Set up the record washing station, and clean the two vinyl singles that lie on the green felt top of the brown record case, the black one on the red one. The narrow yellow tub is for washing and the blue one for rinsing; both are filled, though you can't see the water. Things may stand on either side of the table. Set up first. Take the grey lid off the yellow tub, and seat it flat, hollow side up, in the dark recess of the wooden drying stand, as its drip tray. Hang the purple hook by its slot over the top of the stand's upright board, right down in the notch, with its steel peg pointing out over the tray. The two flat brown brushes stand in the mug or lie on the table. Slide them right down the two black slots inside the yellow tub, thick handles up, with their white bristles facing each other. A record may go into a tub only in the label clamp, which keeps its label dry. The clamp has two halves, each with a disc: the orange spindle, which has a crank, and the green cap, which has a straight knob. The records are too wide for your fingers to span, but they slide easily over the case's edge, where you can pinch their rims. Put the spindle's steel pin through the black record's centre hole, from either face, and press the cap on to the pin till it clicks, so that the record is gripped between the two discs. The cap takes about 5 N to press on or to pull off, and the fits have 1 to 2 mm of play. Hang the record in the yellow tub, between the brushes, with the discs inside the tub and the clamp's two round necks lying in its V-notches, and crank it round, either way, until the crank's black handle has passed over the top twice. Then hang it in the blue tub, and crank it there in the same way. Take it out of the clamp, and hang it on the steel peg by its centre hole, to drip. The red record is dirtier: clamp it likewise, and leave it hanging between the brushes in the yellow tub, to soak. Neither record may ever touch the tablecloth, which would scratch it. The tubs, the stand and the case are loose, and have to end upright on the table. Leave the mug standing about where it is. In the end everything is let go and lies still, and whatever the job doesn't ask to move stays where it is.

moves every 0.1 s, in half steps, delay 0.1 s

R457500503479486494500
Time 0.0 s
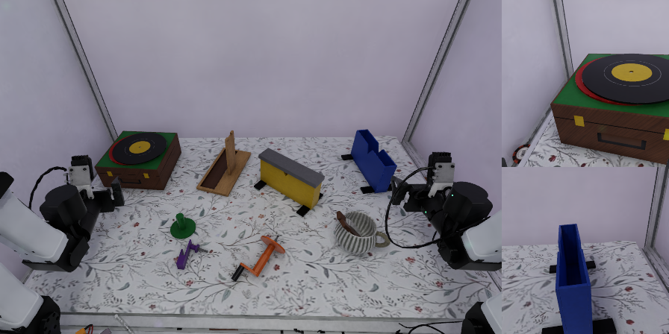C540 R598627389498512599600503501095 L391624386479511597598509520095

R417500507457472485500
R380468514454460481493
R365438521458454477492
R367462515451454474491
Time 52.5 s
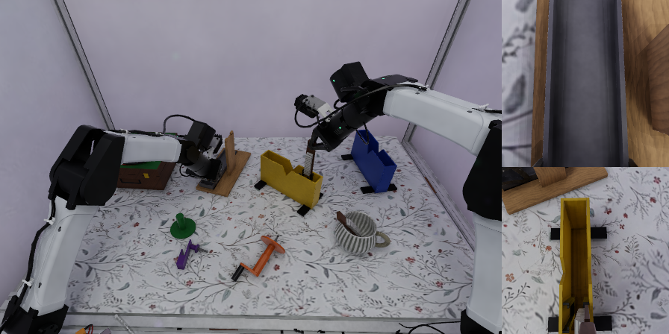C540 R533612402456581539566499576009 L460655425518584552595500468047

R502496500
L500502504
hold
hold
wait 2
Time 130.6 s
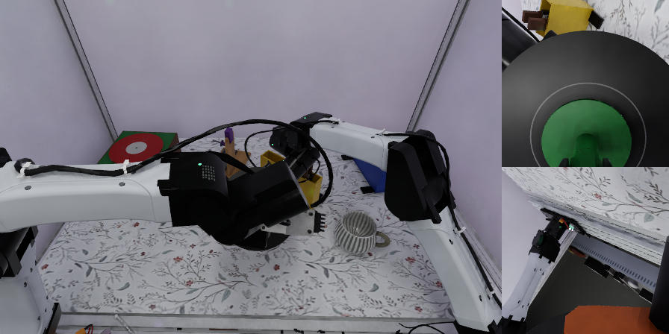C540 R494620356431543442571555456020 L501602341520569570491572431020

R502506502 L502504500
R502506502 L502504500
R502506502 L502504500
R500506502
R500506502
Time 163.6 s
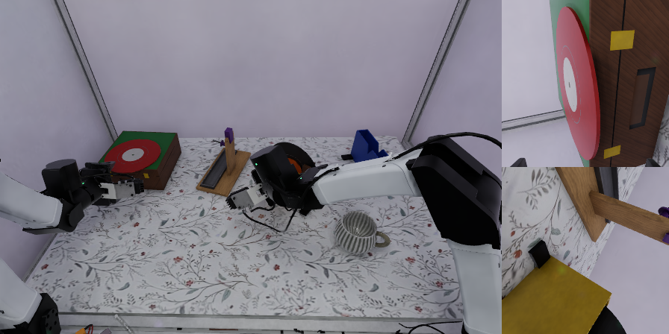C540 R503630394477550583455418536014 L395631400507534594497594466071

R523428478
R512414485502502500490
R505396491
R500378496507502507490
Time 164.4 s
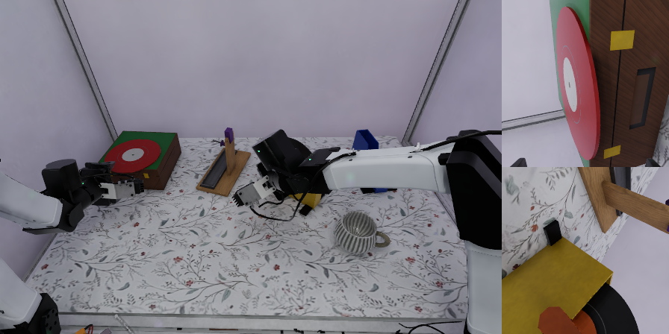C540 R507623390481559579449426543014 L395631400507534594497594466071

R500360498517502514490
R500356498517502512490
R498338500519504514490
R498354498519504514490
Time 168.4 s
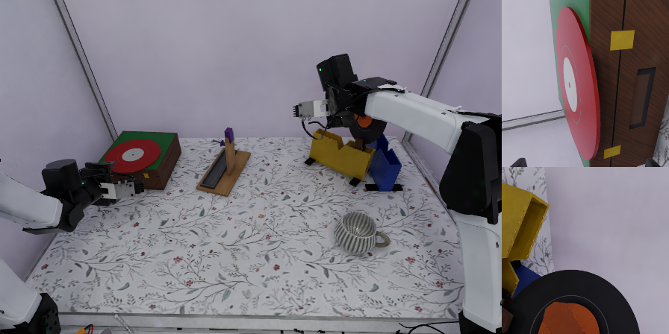C540 R557599429524551582492417555014 L395631400507534594497594466071

R568508500500524480490
R564500499502524480490
R561492499504522482490
R559490499504520482490
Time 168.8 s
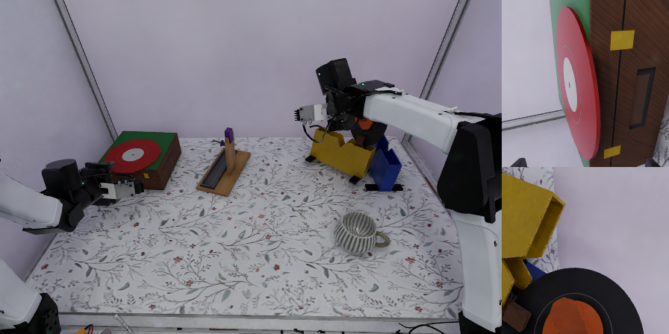C540 R558602429527553581492418556014 L395631400507534594497594466071

R559490499504520482490
R559490499504520482490
R557490498504520484490
R546488499504516486490
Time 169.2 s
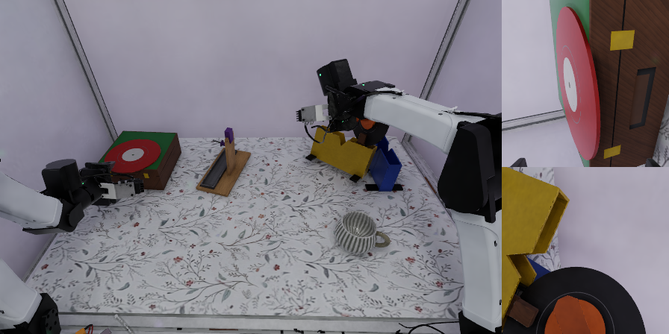C540 R560603429529552580492418557014 L395631400507534594497594466071

R535486496505514489490
R527486495505512489490
R514480498505508493490
R502476498506504497490
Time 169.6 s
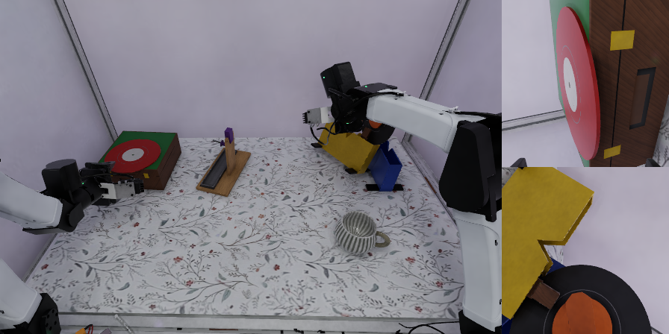C540 R565604429536551578491419558014 L395631400507534594497594466071

R496476500506502499490
R494476503506500501490
R490478503506498503490
R490480503506498503490
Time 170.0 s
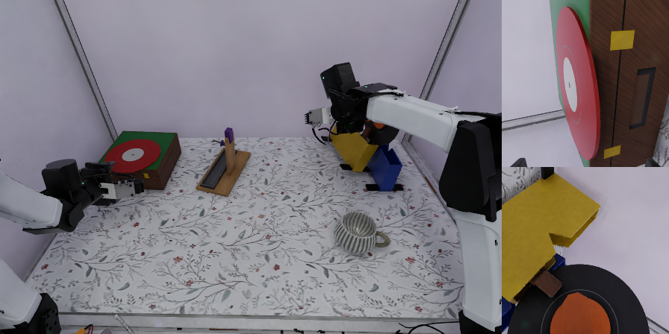C540 R567603429539550577491419558014 L395631400507534594497594466071

R490484503506498503490
R490488503
R490488501
R490490501
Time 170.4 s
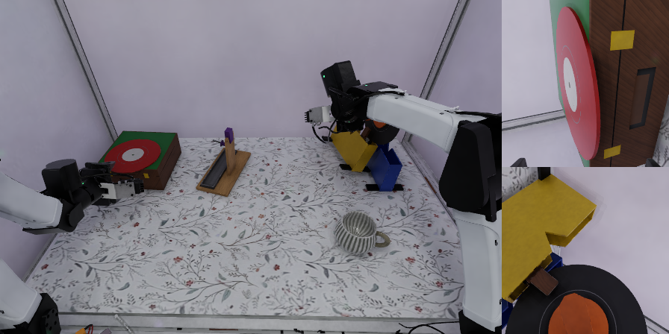C540 R567602429539550577491418557014 L395631400507534594497594466071

R494492501
R498494502
R498494502
R496498500
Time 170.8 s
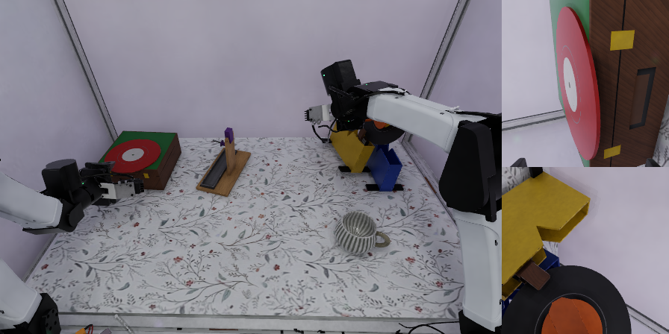C540 R567601429540548578491417556014 L395631400507534594497594466071

R496500500
hold
hold
R496502500
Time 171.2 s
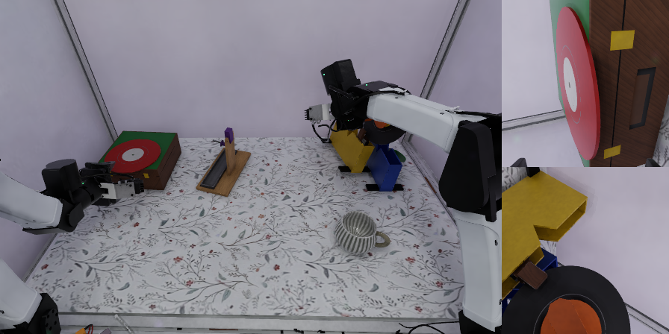C540 R567601430540548578491417555014 L395631400507534594497594466071

R496502498
R496502498
R496502498
R496502500
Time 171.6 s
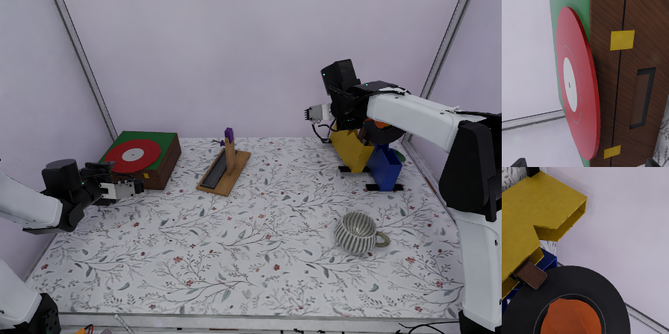C540 R567601430540548578491417555014 L395631400507534594497594466071

hold
hold
hold
hold
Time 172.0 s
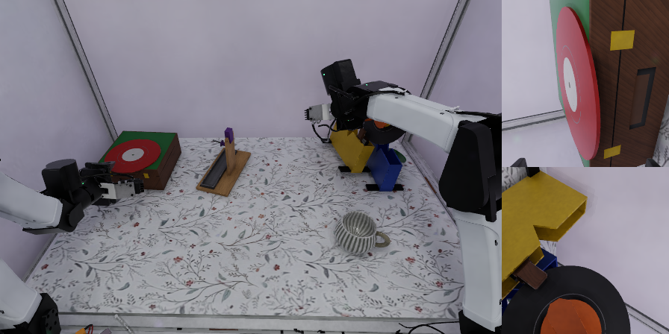C540 R567601430540548578491417555014 L395631400507534594497594466071

hold
hold
hold
hold
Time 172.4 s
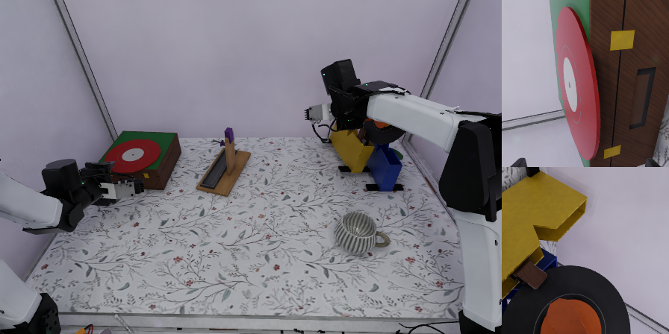C540 R567601430540548578491417555014 L395631400507534594497594466071

hold
hold
hold
hold
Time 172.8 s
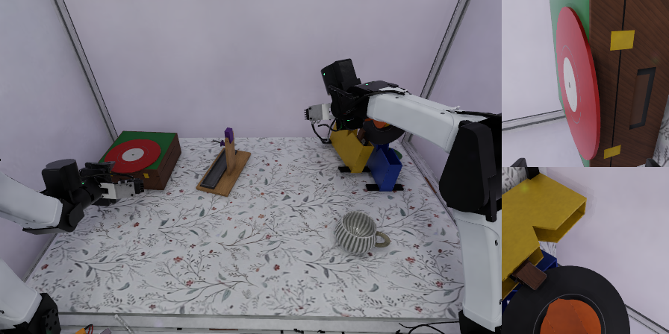C540 R566601430539548579491417555014 L395631400507534594497594466071

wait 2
R494502497
R487502494498498500490
R483502494
R480500496
R482500498
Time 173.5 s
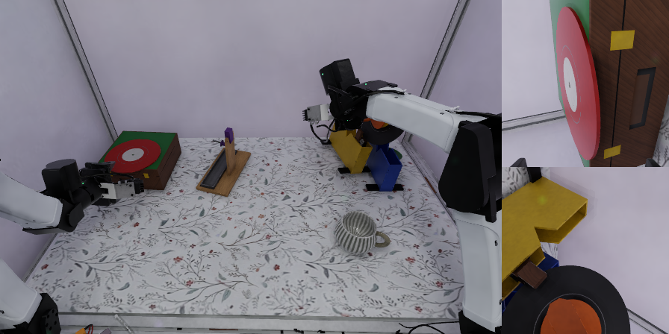C540 R565601429537550579490418556014 L395631400507534594497594466071

R486498500
R490502503502506498490
R490506503502506498490
R485510504502506498490
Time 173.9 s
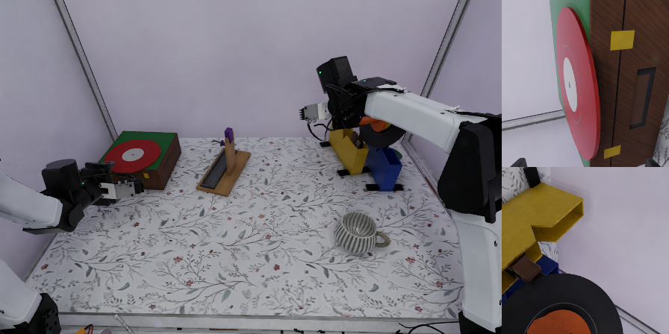C540 R563599428536550579490418557014 L395631400507534594497594466071

R477514503502506498490
R473518505
R471522505
R477526505
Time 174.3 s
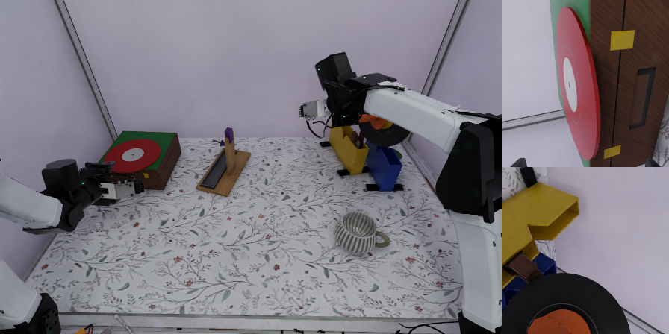C540 R561597427536550579491418556014 L395631400507534594497594466071

R483528506
R487526509
R489522509
R489522509
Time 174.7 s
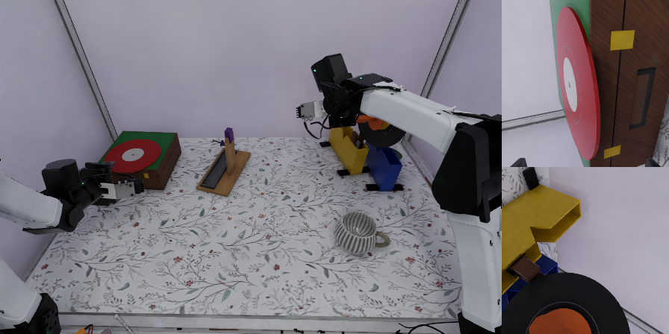C540 R560599427537550578491418556014 L395631400507534594497594466070

R491514505
R498502504
R502490502
R502488502
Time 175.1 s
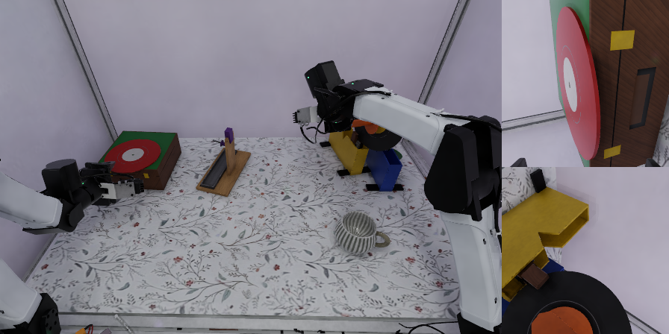C540 R558602428539550577490419557014 L395631400507534594497594466071

R502490502
R502492502
R502494500
R502494500
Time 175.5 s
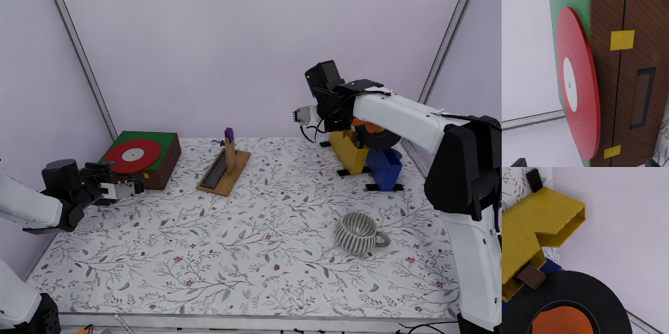C540 R558601428539549578491418556014 L395631400507534594497594466071

R502494498
R502496498
R502496498
R498494498
R494492497
R488492497
R487492494
R483498494
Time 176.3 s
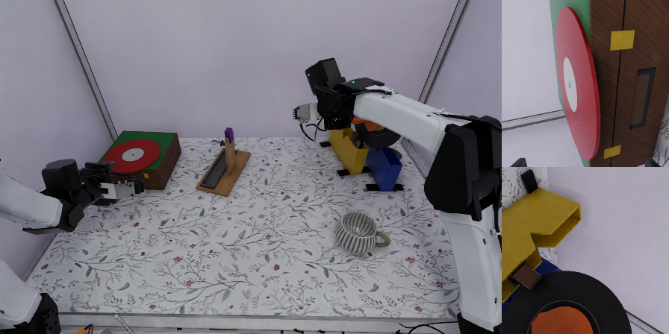C540 R558598429538548579492416554014 L395631400507534594497594466070

R481508492
R479512492494498497490
R479520494493500495490
R481526494491500495490
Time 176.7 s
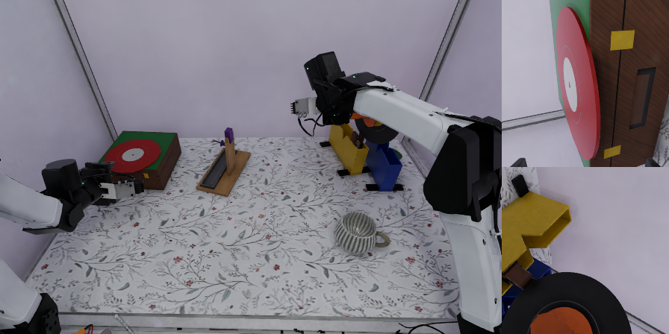C540 R556595428537547580493415553014 L395631400507534594497594466070

R480526496491500495490
R485530494491500495490
R489530495491500495490
R493532495493500495490
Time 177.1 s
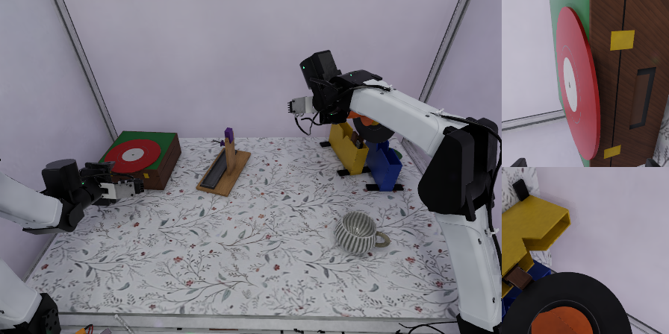C540 R554595428537547580493415553014 L395631400507534594497594466070

R494530497493500495490
R494530497493500495490
R494530497493500495490
R494530497493500495490
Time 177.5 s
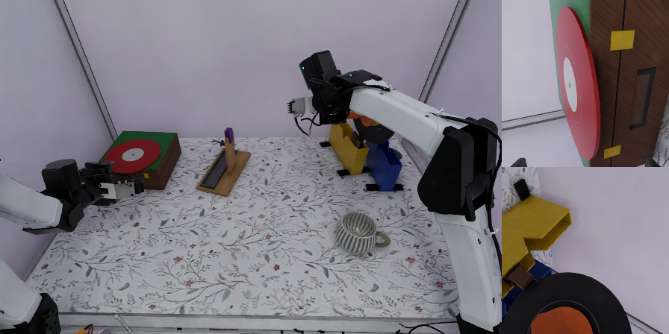C540 R554595427537547580493416553014 L395631400507534594497594466070

R494526497493500495490
R496518498494500497490
R500506498
R502494500
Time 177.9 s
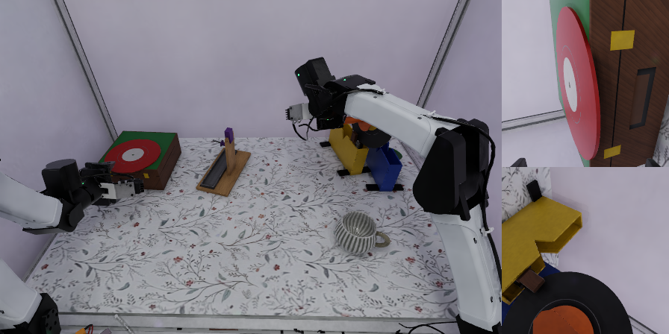C540 R553600427538550578491418557014 L395631400507534594497594466070

R502488500
R502488502
R502490502
R502492500
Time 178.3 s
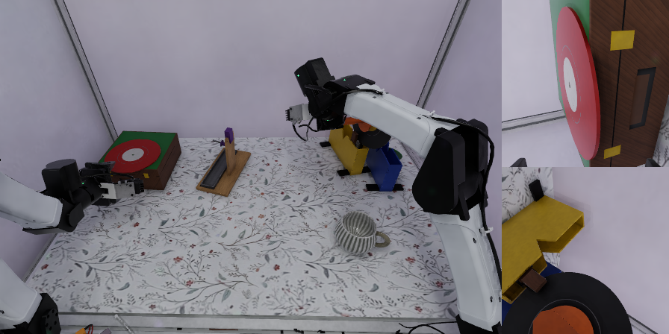C540 R553599427538550578491418557014 L395631400507534594497594466070

R502494500
R502494500
R502494500
R502494500
R502486500504500498490
R500478500
R500470500506500499490
R498462500508498497490
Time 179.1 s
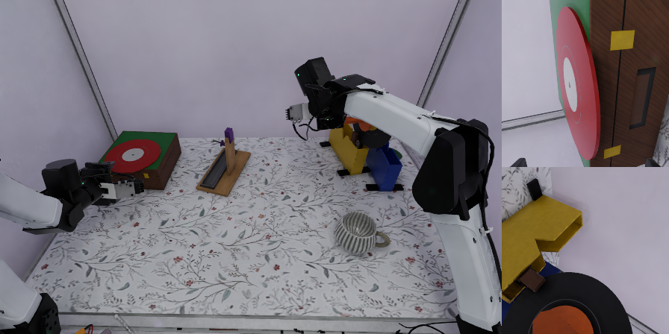C540 R553598427539549578491418556014 L395631400507534594497594466070

R498464498506498497490
R496464498505498494490
R494460497507498495490
R494460495505496493490
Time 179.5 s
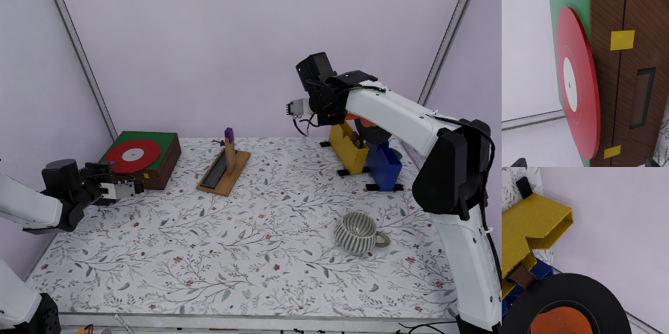C540 R553594428539546580492416553014 L395631400507534594497594466070

R493474493502496486490
R491478493502494480490
R489476491503494476490
R487476488505492474490
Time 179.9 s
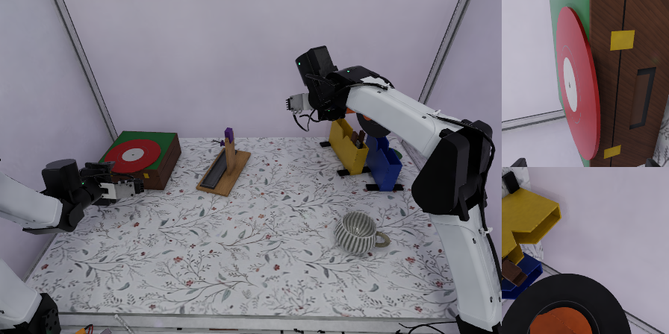C540 R553590427540543581488415551014 L395631400507534594497594466070

R488480485503492470490
R488480479504490468490
R491464477507490471490
R493454477509490473490
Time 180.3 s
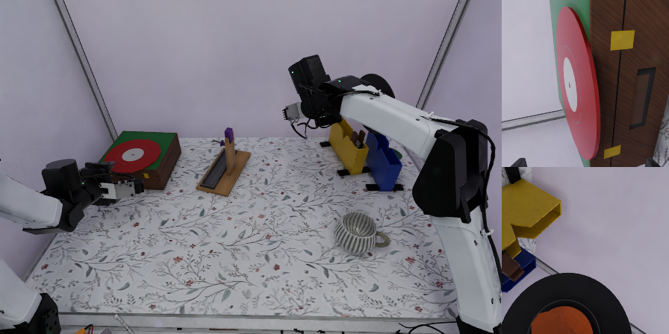C540 R551593426543538582474418552014 L395631400507534594497594466070

R496448483510494481490
R498456484510496483490
R498470482506496483490
R498480480502494482490
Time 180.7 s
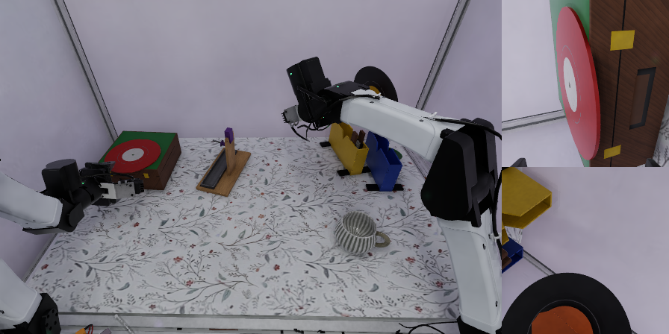C540 R549590424544531584464420548014 L395631400507534594497594466070

R498480482502494486490
R500474486503496492490
R501472488504498496490
R501472490
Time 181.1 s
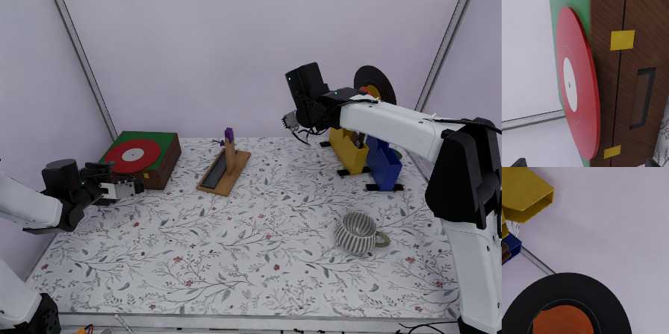C540 R549590423545530585460422548014 L395631400507534594497594466070

R501474490
R501476490
R501478490
R501484492
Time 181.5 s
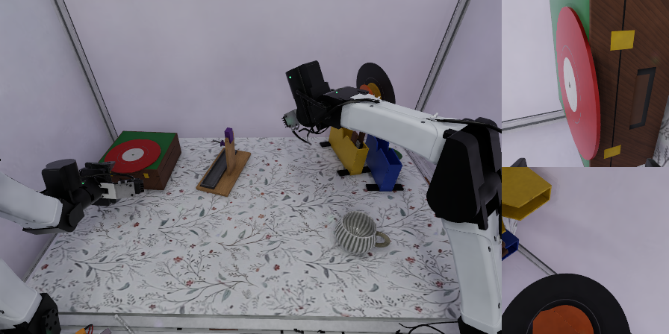C540 R549588423544528585459422547014 L395631400507534594497594466070

R500494496
R500506502
R498514504
R498516504
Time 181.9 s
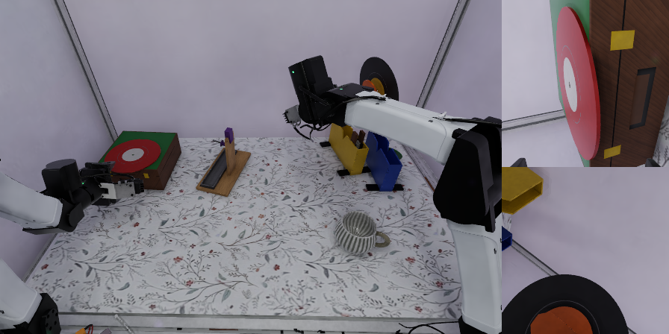C540 R549585422544527586459421546014 L395631400507534594497594466070

R498514504
R498514502
R498512504
R498512504
R498510504
R498510504
R484504500502492502490
R470498497506486505490
R459494491507482505490
R447474484511476509490
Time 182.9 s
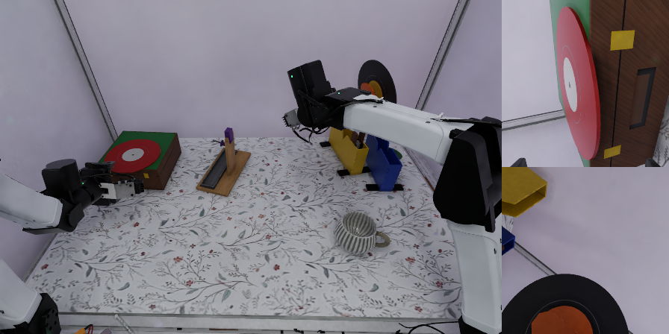C540 R548589422543527586457422546014 L395631400507534594497594466070

R444450480517474514490
R446436476520472518490
R448426476522472521490
R446424476522470521490
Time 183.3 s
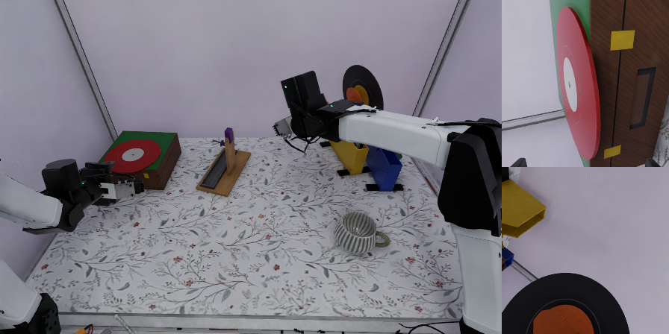C540 R541590419534526590454421540014 L395631400507534594497594466070

R440428477524468523490
R436432475524466523490
R432434474526462523490
R431432472527460525490
